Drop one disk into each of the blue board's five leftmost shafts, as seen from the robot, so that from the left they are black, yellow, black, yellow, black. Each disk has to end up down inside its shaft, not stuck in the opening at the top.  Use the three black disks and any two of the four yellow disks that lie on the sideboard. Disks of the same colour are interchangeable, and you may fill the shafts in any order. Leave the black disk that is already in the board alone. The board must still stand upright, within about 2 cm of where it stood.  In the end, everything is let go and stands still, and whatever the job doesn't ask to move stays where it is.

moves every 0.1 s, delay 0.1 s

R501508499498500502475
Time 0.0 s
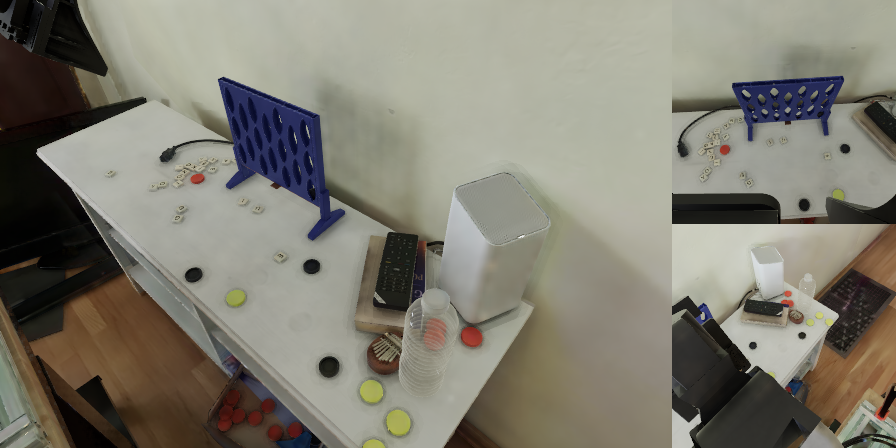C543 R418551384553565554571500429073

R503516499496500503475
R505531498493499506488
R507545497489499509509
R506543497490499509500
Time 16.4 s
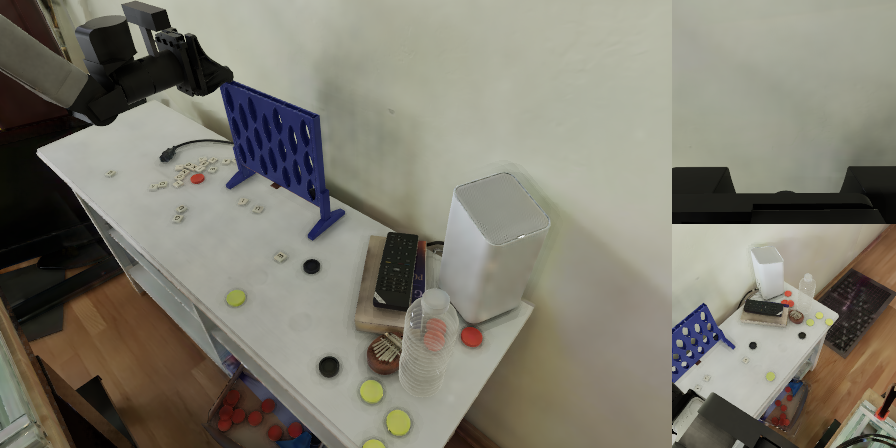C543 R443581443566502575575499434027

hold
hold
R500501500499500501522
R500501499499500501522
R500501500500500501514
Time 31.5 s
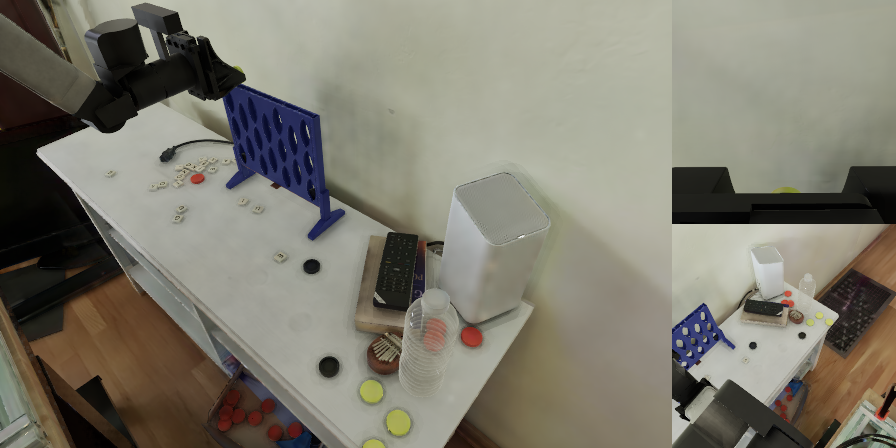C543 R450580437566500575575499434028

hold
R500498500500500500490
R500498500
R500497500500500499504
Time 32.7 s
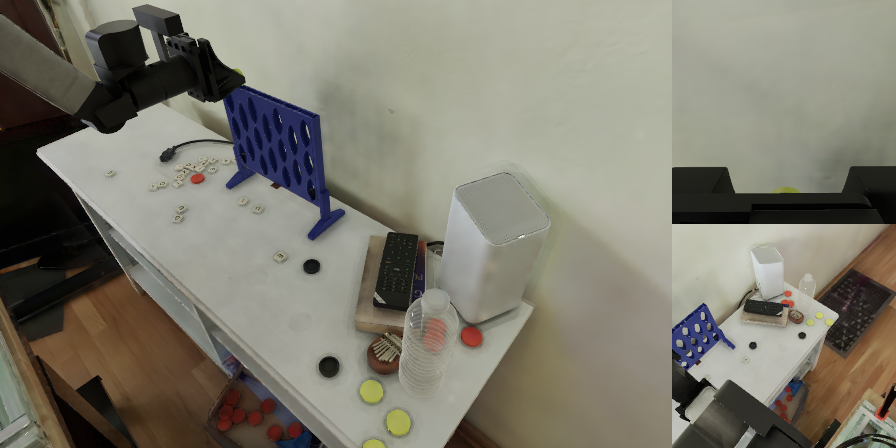C543 R450581437566501575575500434028

R500505500
R500505501499500500504
R500505501
R501504500499500500490
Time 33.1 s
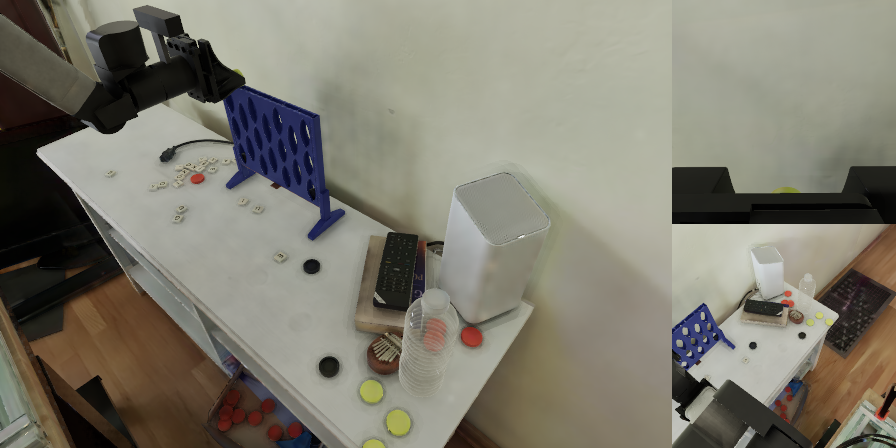C543 R450582437566502575575500434028

hold
R501499500500500500504
hold
R501498500
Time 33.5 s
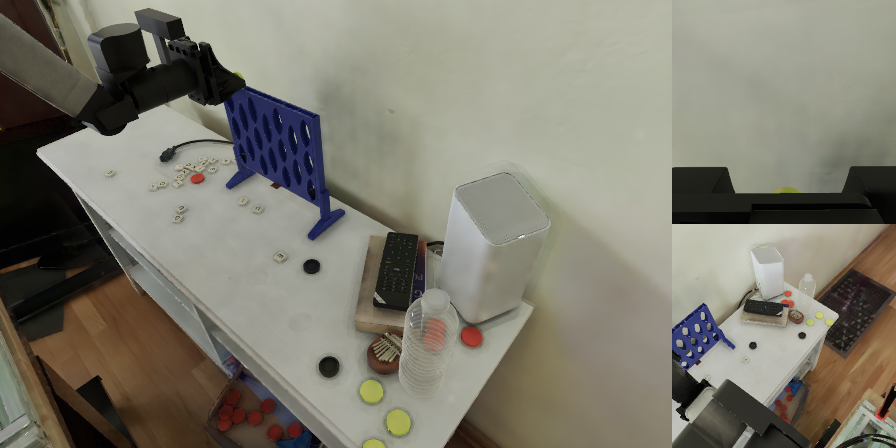C543 R450583437566503575575500434028

R501498500500500500490
R501498500
R501498500500500500504
R501498500
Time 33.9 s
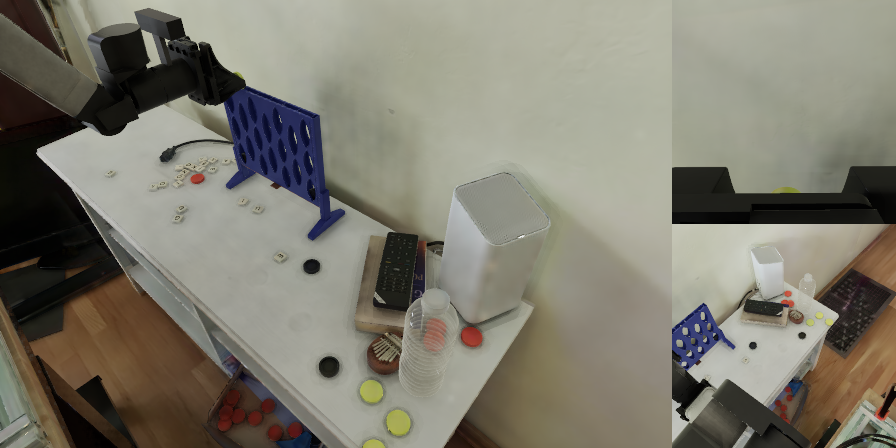C543 R450583437566503575575500434028

R501498500500500499490
R501497500
R501498500501500499504
R501498500
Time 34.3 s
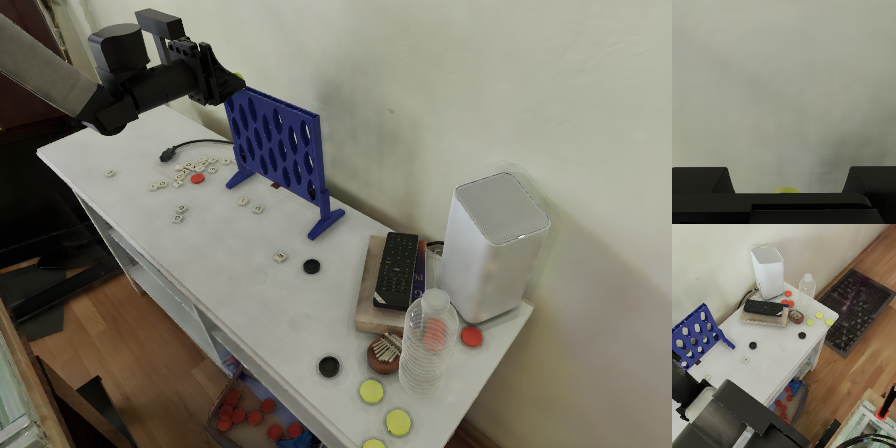C543 R450583437566503575575499434028

R501498500
R500498500500500500490
hold
R500499501500500500504
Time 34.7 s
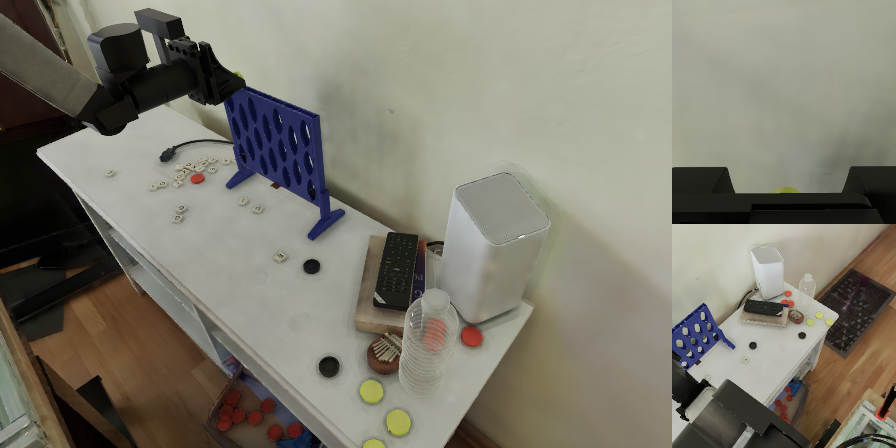C543 R450583437566502575575499434028

R500499500500500500522
R500499500500500500522
R500499500500500500514
hold
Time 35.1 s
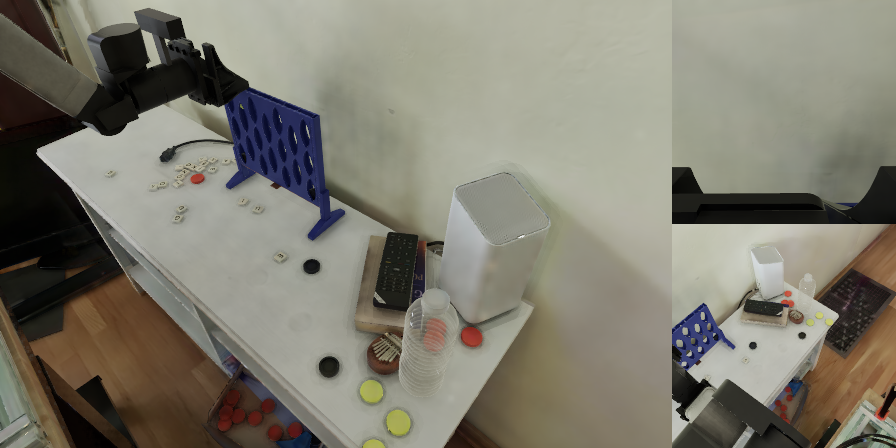C543 R450583437566502575575499434050

hold
hold
hold
hold
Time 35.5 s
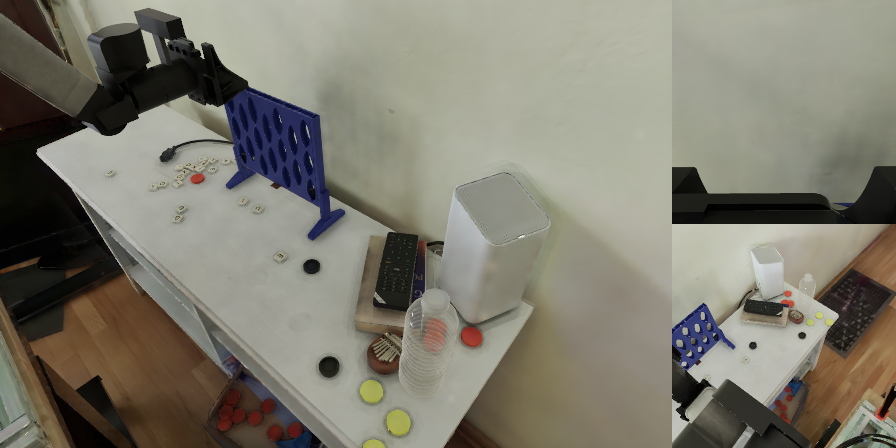C543 R450583437566502575575499434048

R500495500
R500491500502500499500
R499483498503500498500
R497475497504500497500
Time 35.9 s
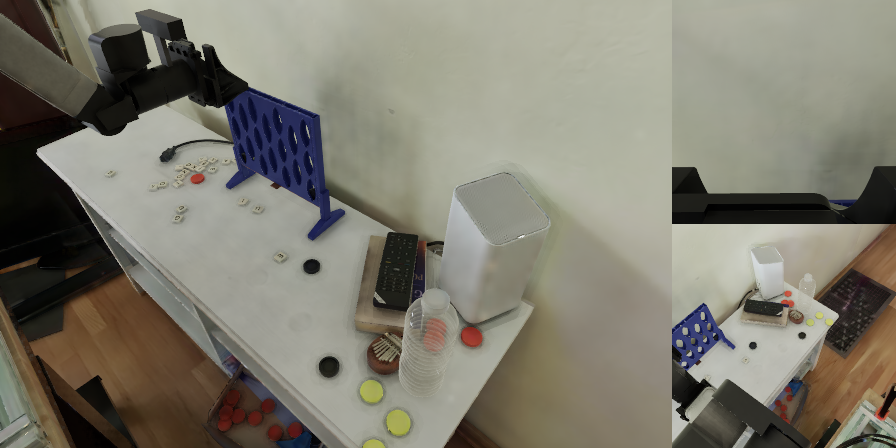C543 R450583437566504575575499434048

R493470492505500496500
R489465487506500495500
R492471480503502500500
R496479476499503504500
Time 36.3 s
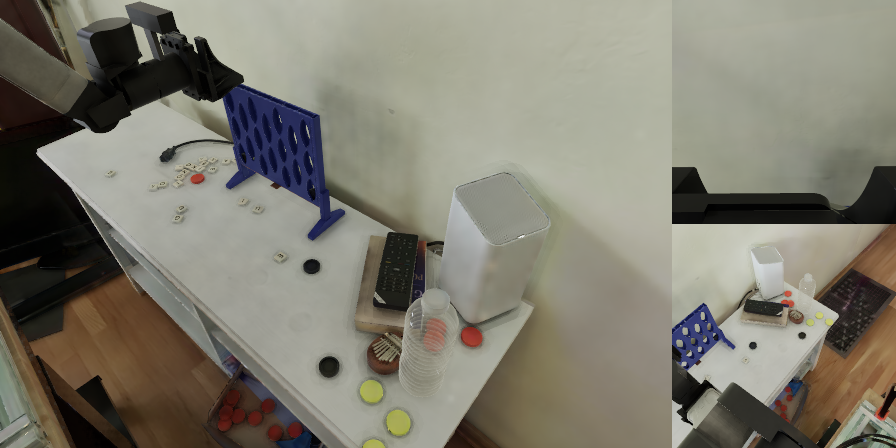C543 R448578435566501575575499434048

R501490468495504510500
R505496460494506514500
R506494468498505510500
R508498472499505510500
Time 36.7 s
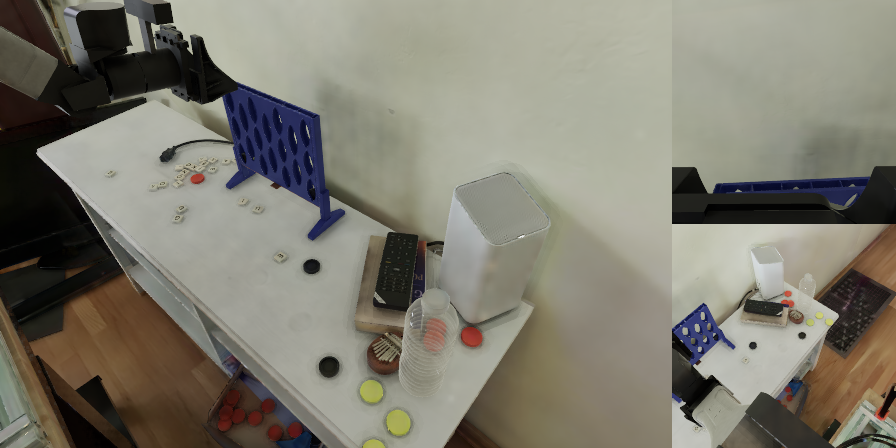C543 R448579425569516571572501430048

R508507472497504513500
R508508475498503512500
R513504476499504510500
R514504477499504510500
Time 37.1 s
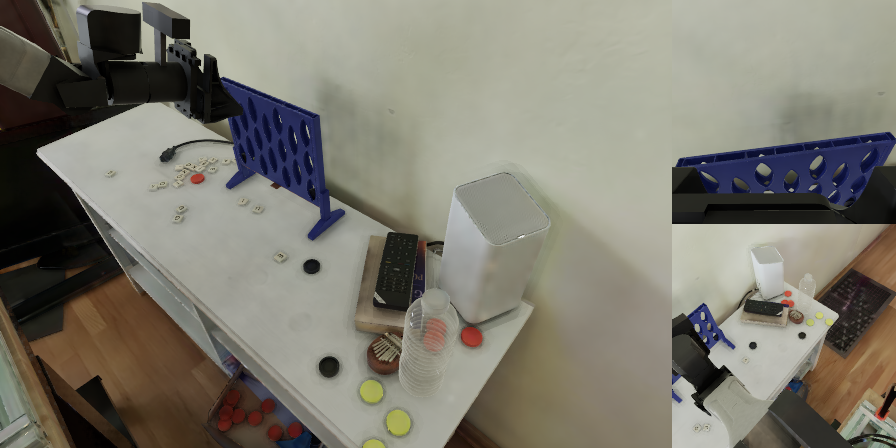C543 R451586415569532565567505426048

R514502481499504509500
R519500482500504509500
R520505482499504510500
R519508483499504510500
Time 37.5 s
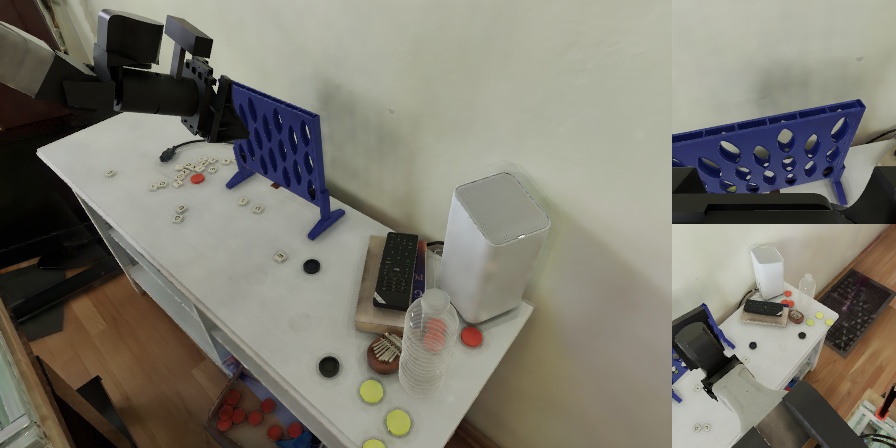C543 R455591406568546558562508422048

R519517481497504512500
R518525479495504514500
R517524480496504512500
R519523479496505511500
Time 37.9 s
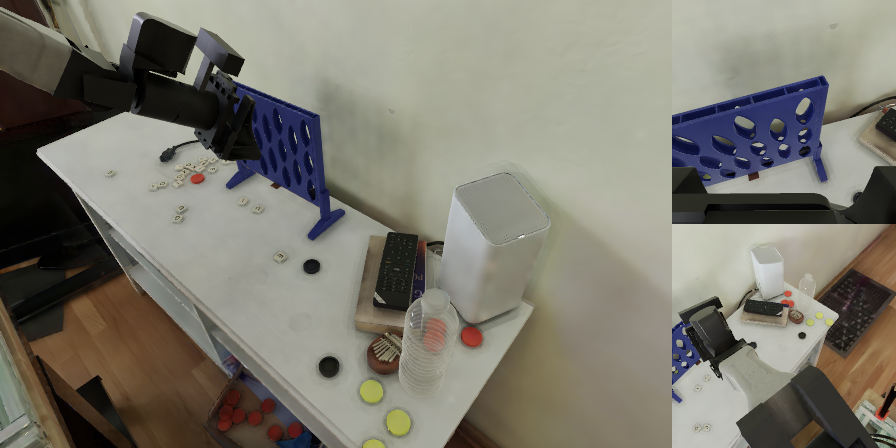C543 R460597398563559550556510418048

R518524478496505512500
R518522480496504511500
R519524478496504512500
R519526477495504512500
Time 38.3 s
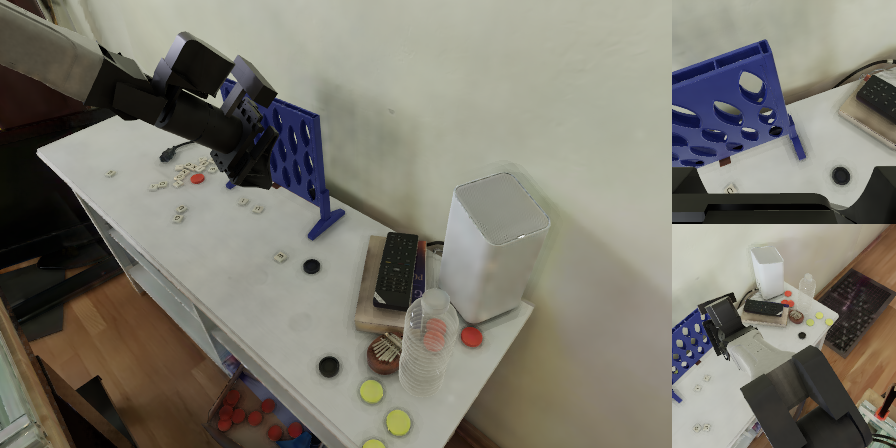C543 R464605389556571542549512413048

R519524480496504511500
R519526479495504511500
R519528478494505511500
R519526480494504510500
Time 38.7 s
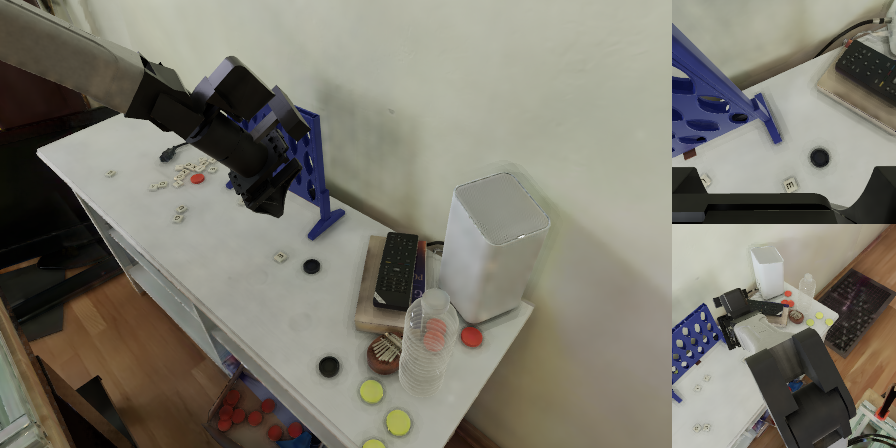C543 R469614381547582533542512410048

R520530481493505511500
R520532484492505511500
R519528488493504508500
R515527493492504507500
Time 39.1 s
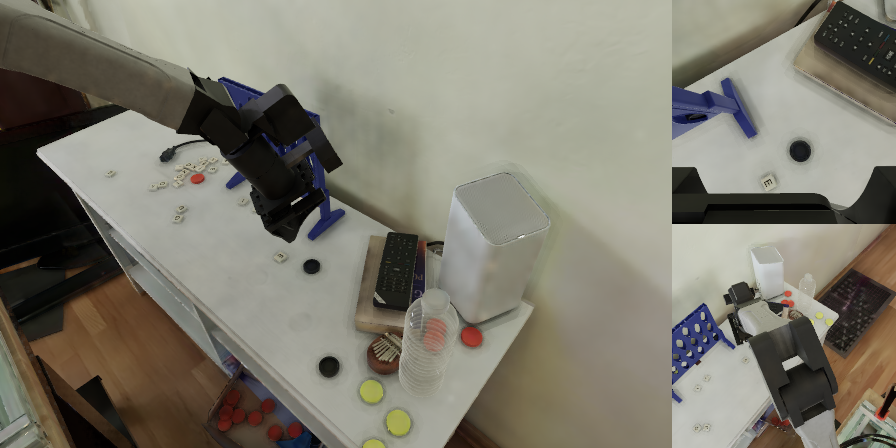C543 R473623376535591524536511407048

R513524497492503506500
R514522500493503504500
R510519500494503503500
R507517500494503502500
